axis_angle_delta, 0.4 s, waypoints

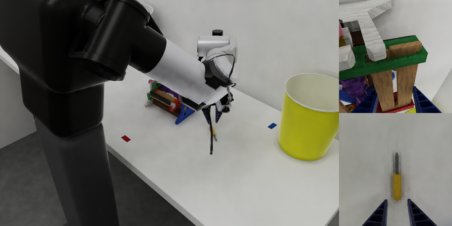R 391 -185 49, -9 -14 -99, -84 54 0, 27. L 431 26 89, 36 -32 -88, 93 5 36, 47. Camera -364 -746 822, 54 56 -62, 72 -70 -1

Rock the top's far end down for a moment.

right position: 0.0 0.0 0.0; gripper: 2.6
left position: -0.9 -0.1 1.0; rotation: 0.04 -1.00 -0.06 15.8; gripper: 3.3
